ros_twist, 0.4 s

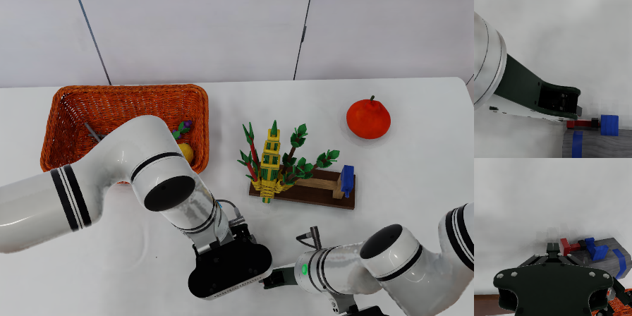R 309 -72 25, 23 31 -92, -29 93 24, 0. L 334 0 72, 6 -20 -98, -30 93 -21, 23. Camera 110 -6 764, 50 -1 -87, -2 -100 0

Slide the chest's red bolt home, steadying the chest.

right_twist: {linear: {x: -0.011, y: 0.031, z: -0.001}, angular: {x: 0.00, y: 0.00, z: 0.00}}
right_gripper: {position: 0.000}
left_twist: {linear: {x: 0.000, y: 0.000, z: 0.000}, angular: {x: 0.00, y: 0.00, z: 0.00}}
left_gripper: {position: 0.000}
